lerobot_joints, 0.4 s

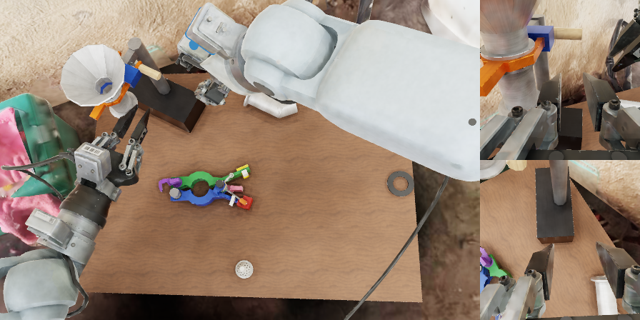R joints 2 40 -63 103 60 -39 -7, 466 -56 280, 27 47 -84, 89 -46 3, 41. L joints 46 -44 56 -109 -29 -19 -56, 403 41 305, 93 -33 -17, -34 -94 0, 20. Camera 147 -199 967, 26 11 -96, 3 -99 -11
{"right_j1.pos": 2.1, "right_j2.pos": 39.5, "right_j3.pos": -62.9, "right_j4.pos": 103.4, "right_j5.pos": 59.7, "right_j6.pos": -38.6, "right_j7.pos": -6.5, "right_grip.pos": 40, "left_j1.pos": 45.8, "left_j2.pos": -43.7, "left_j3.pos": 56.4, "left_j4.pos": -109.2, "left_j5.pos": -29.1, "left_j6.pos": -19.0, "left_j7.pos": -55.8, "left_grip.pos": 20}

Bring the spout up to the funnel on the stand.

{"right_j1.pos": 13.8, "right_j2.pos": 46.2, "right_j3.pos": -79.2, "right_j4.pos": 96.2, "right_j5.pos": 66.1, "right_j6.pos": -41.4, "right_j7.pos": -4.5, "right_grip.pos": 51, "left_j1.pos": 45.8, "left_j2.pos": -43.7, "left_j3.pos": 56.4, "left_j4.pos": -109.2, "left_j5.pos": -29.1, "left_j6.pos": -19.0, "left_j7.pos": -55.8, "left_grip.pos": 20}
